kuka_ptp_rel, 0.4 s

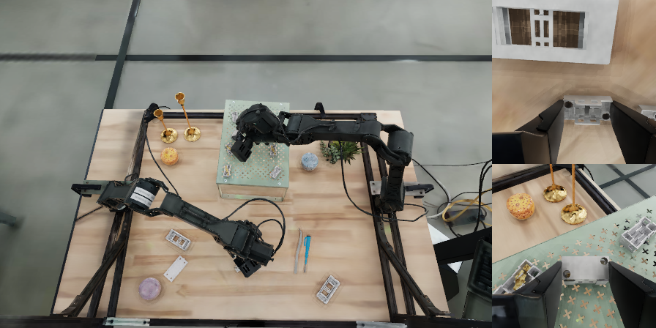R joints -17 111 87 -18 10 8, 189 45 179, 39 66 -65, 86 -51 1, 35. L joints -21 135 104 -62 0 -58, -159 53 14, 2 3 -100, -79 -61 -3, 36. Camera -310 10 1022, 42 1 -91, 1 -100 -1

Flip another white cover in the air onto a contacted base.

R: PTP_REL {A1 -0.72, A2 6.70, A3 15.50, A4 -17.94, A5 -1.87, A6 0.72}
R: GRIP(0.0)
L: PTP_REL {A1 0.00, A2 0.13, A3 0.30, A4 -0.21, A5 0.00, A6 0.00}
L: GRIP(0.0)
